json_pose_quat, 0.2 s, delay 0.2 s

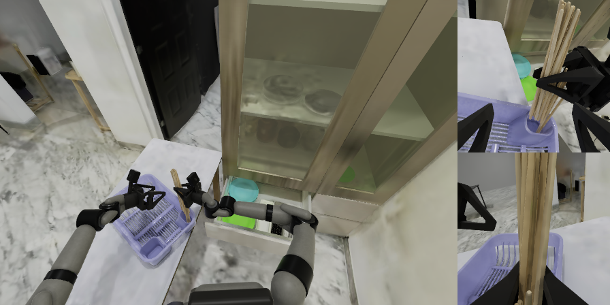R 428 204 226, 47 88 -8, 85 -47 -22, 15. L 393 270 262, 58 -69 -44, -59 -72 36, 75. Camera -59 7 986, 67 -3 -74, -4 -100 0
{"right": {"position": [0.428, 0.204, 0.226], "rotation": [0.411, -0.667, -0.308, -0.540], "gripper": 0.015}, "left": {"position": [0.393, 0.270, 0.262], "rotation": [0.317, 0.826, -0.194, 0.423], "gripper": 0.075}}

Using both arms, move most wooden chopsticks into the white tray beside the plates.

{"right": {"position": [0.432, 0.206, 0.243], "rotation": [0.415, -0.665, -0.309, -0.539], "gripper": 0.000}}
